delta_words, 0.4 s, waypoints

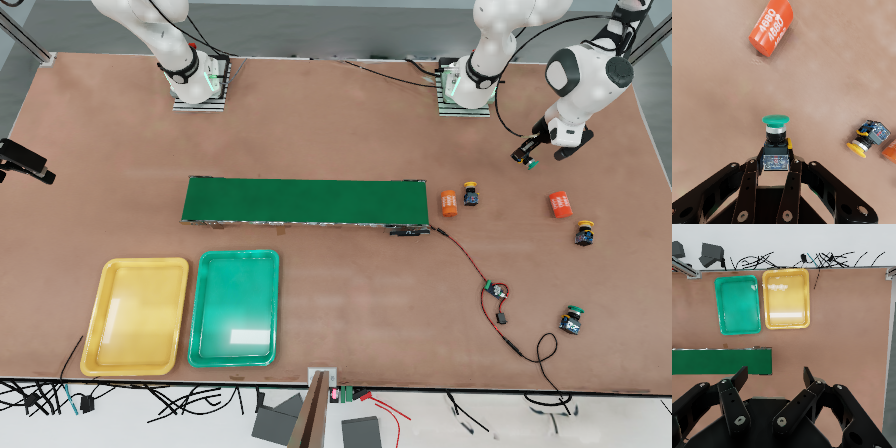R -556 475 243, 0 100 -4, -100 1 5, 89. L 622 843 532, -1 100 3, -79 0 -62, 39. Camera 927, 0 95 32, 100 0 0

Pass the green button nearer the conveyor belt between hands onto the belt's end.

L left 29 up 68 away 2 tipnear 2 cw 8 tipright 1 close 39
